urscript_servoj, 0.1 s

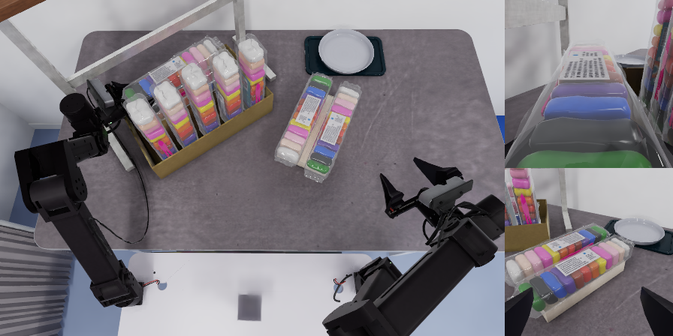R joints -56 49 37 -44 -72 -55, 231 -349 220, 89 37 -28, 39 -92 0, 87. L joints 15 126 72 51 68 4, 525 266 134, 59 -81 -6, -81 -59 1, 58. Camera 10 -20 868, 35 0 -94, -4 -100 -1
servoj([-0.9736, 0.8545, 0.6522, -0.7766, -1.2647, -0.9554]) # right
rq_move(2) # right
servoj([0.2559, 2.2040, 1.2480, 0.8886, 1.1848, 0.0780]) # left
rq_move(87) # left

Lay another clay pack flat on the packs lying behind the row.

rq_move(1) # right
servoj([0.2455, 2.2248, 1.2757, 0.8285, 1.1744, 0.1212]) # left
rq_move(202) # left
